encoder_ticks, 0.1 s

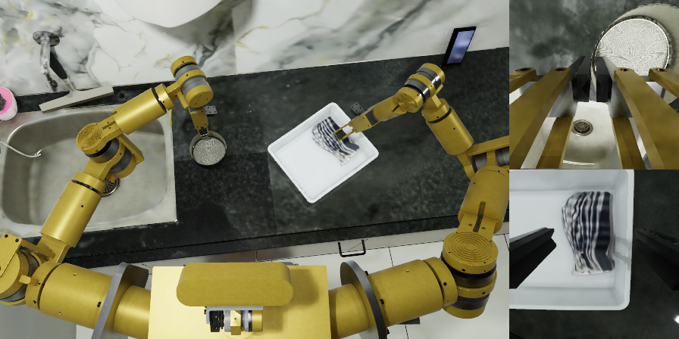R joints -39 43 59 -100 62 104 12, 500 -319 115, 24 18 -96, 57 -82 -1, 83. L joints 5 95 -17 -45 -74 100 9, 484 134 122, -1 0 -100, -95 -30 1, 5. Camera -34 -29 1328, 31 0 -95, -1 -100 -1
1604,2537,2724,910,2754,3234,2181,83,2103,3131,1852,1540,1209,3190,2152,5

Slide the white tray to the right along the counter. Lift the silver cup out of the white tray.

1609,2546,2717,903,2749,3239,2179,85,2103,3131,1852,1540,1209,3190,2152,0
